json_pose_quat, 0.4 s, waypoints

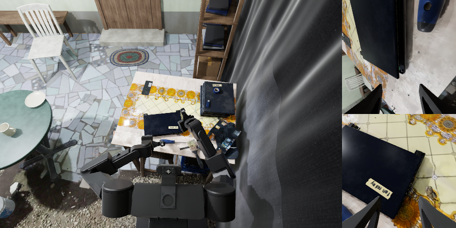R 513 -62 121, 56 39 -73, 57 -82 0, 50. L 397 153 77, 68 7 -73, -73 -8 -68, 49. Camera -105 -28 1265, 51 3 -86, 4 -100 -2
{"right": {"position": [0.513, -0.062, 0.121], "rotation": [0.110, -0.887, -0.279, -0.350], "gripper": 0.050}, "left": {"position": [0.397, 0.153, 0.077], "rotation": [0.271, -0.692, 0.622, -0.246], "gripper": 0.049}}

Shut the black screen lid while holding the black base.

{"done": true}
